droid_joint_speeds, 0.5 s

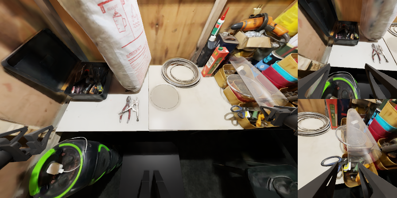R joints 33 37 -42 -104 -38 18 37, 388 -551 190, 81 -18 -55, -9 -98 20, 50. L joints -46 -16 57 131 54 -21 -50, 284 424 249, 83 5 -55, 6 -100 0, 88. Torso joints 20. Base. Camera 218 28 576, 50 -1 -87, -1 -100 0

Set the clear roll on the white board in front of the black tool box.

[-0.31, 0.07, 0.29, 0.31, 0.12, -0.02, -0.09, 0.64, 0.00, 0.00, 0.00, 0.00, 0.00, 0.00, 0.00, 0.12, 0.000, 0.000, 0.000, 0.000]
